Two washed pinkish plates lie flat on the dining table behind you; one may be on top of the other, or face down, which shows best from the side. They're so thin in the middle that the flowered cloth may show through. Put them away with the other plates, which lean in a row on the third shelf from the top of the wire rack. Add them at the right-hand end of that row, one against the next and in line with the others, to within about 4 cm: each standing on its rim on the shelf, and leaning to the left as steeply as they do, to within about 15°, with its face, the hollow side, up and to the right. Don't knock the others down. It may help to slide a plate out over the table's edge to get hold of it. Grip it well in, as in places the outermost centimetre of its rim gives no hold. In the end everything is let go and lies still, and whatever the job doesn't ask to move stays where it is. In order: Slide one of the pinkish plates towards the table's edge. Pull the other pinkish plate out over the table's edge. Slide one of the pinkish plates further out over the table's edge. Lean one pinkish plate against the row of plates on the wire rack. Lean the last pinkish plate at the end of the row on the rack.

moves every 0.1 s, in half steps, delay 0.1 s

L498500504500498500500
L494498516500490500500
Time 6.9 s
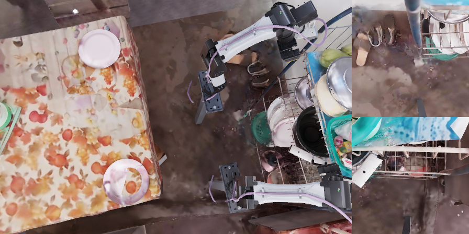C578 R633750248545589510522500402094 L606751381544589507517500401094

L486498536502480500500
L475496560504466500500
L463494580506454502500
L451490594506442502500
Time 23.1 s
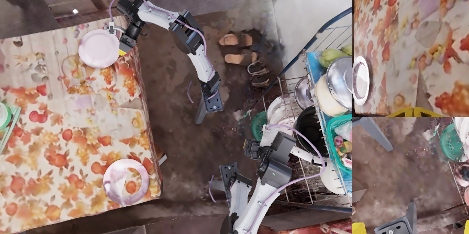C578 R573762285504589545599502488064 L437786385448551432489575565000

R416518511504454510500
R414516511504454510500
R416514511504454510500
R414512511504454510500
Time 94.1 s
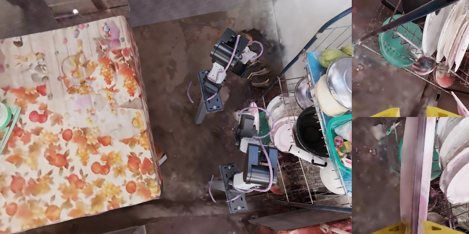C578 R587838312537585538592460500009 L588835380564575483552442437017

R518490506506510492492
R518490504504508492492
R516490502502508492492
R516492500502506492492
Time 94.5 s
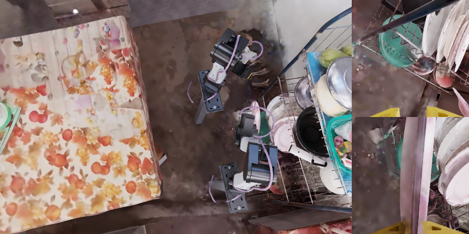C578 R588838313538584539592460497009 L588835381564575483551442437017

R514492500502506494492
R510494502500504496492
R506496502
hold
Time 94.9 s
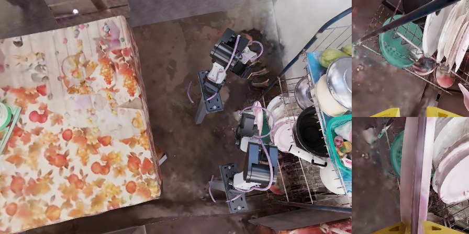C578 R590837313542582538590457494009 L588835381564575483552442437017

hold
R498502496
R498502496
R498502496
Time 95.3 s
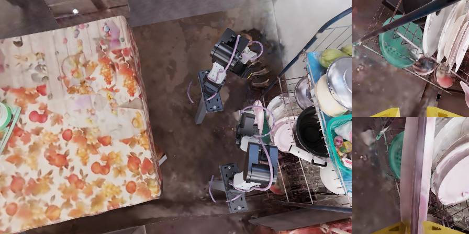C578 R590836314542582538590457494009 L588835381564575483552442437017

hold
hold
hold
hold
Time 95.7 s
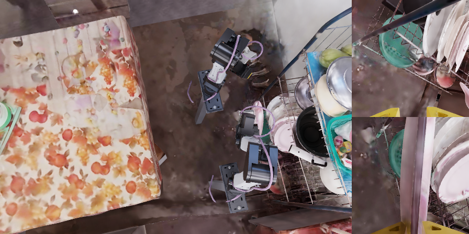C578 R590837313542583538590457494009 L588835381564575483552442437017

hold
R494522496500514494492
R490544490498528490492
R492562480496538482492
R494564474498544478492
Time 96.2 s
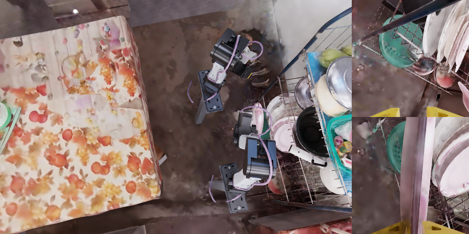C578 R589841312546583532589455490009 L588835381564575483552442437017

R506556472504548472492
R512550468508550470492
R520550462508550466492
R524550454508550464492
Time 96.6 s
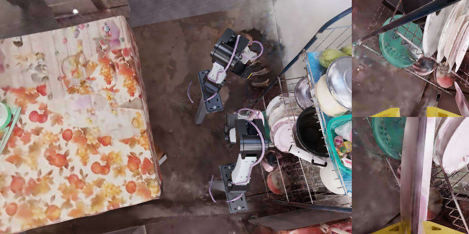C578 R587853308559578519580446474009 L588835381564575483552442437017

R529550446506548462492
R533548438504546460492
R537544434502542460492
R537540432500540462492
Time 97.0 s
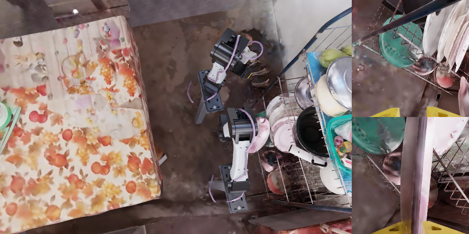C578 R589864304572569506563438454009 L588835381564575483552442437017

R537532430500534462492
R537528426496532462492
R541522424494528464492
R545516426492524466492
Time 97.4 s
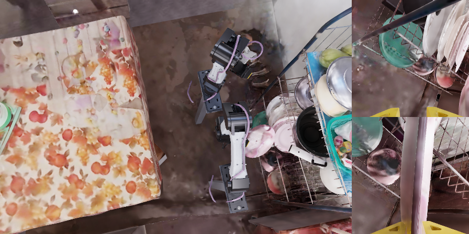C578 R593873300580559495545434441009 L588835381564575483552442437017

R553500437490516474492
R560488449488508478492
R560480467488502484492
R558480477484496486492
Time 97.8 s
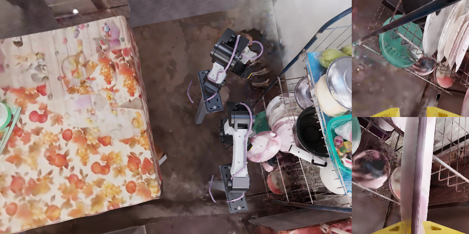C578 R600876295583554487533433434009 L588835381564575483552442437017

R556480483482492488492
R556478491484490490492
R556478493484490490492
R556476497486492490492
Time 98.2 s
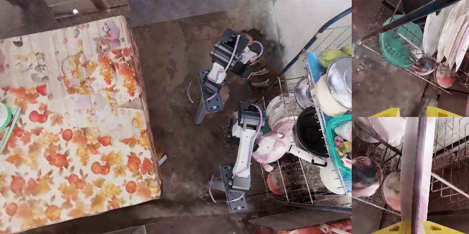C578 R609876294584552485531431434009 L588835381564575483552442437017

R558476501486492490492
R560476505488492490492
R560478503490492490492
R560482501490492492492
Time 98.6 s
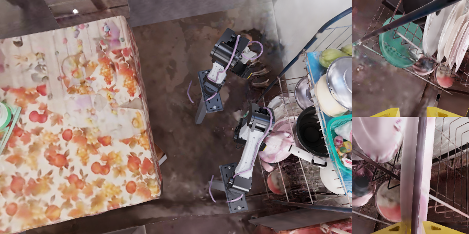C578 R618874296585551485531430436009 L588835381564575483552442437017

R560490503492492492492
R558500501492490494492
R560514503496490496492
R562522505500488498492
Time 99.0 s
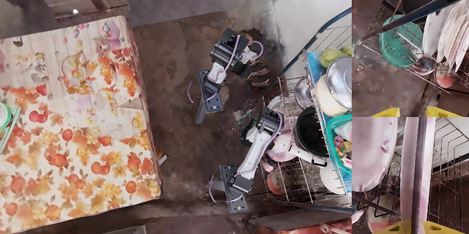C578 R628872297587547486528429436009 L588835381564575483552442437017

R562528509508488498492
R560530513516488498492
R556532519522486498492
R552534523524486498492
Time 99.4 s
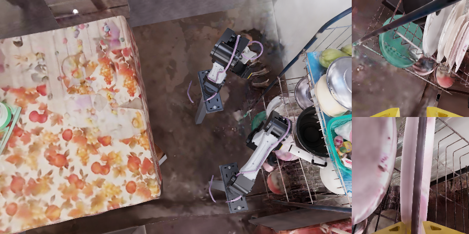C578 R640877297588547489528432432009 L588835381564575483552442437017

R530524520518488500492
R522524526514490500492
R516524526510492500492
R512524522508494500492
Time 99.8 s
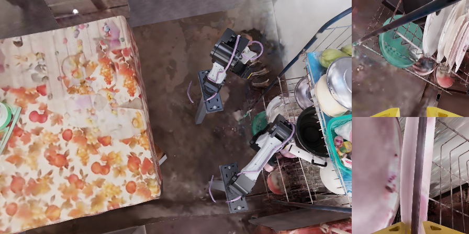C578 R648880301589546496528439426009 L588835381564575483552442437017

R504528514504494500492
R500530504
R498530500
R494530496
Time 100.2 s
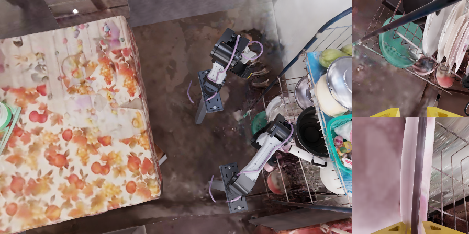C578 R651883305589545499528442424009 L588835381564575483552442437017

R490530492496496504492
R488530490496496504492
R488532488494496504492
R488532490494498504492
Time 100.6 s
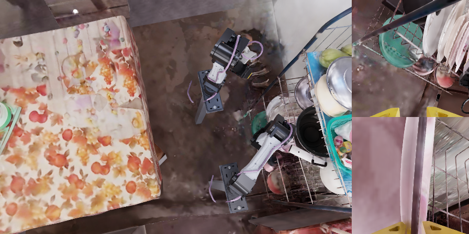C578 R651885306589545499528442424009 L588835381564575483552442437017

R488532490494498502492
R488526490494498502492
R486520488494498502492
R486514486494498502492
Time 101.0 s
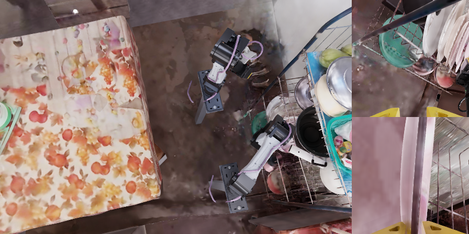C578 R651888306589545499529442424009 L588835381564575483552442437017

R488512488494498502492
R488512488494498502492
R486512488494498502492
R488512488496498502492
R490512486
R490512486
